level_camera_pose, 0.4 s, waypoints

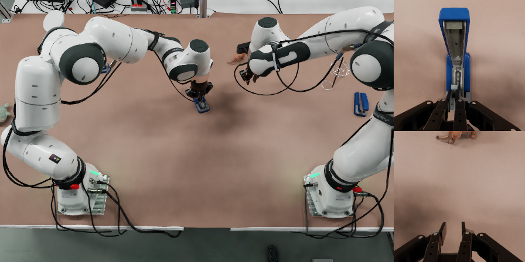R 252 1046 742, 1 100 -1, 95 0 31, 32. L 4 1088 673, 2 100 -3, 93 0 36, 10. Camera 1137, -1 91 42, 100 1 0
R563762435501600499595500531032 L501772418502600497593500536010

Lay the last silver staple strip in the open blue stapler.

L503770418502600494594500535000
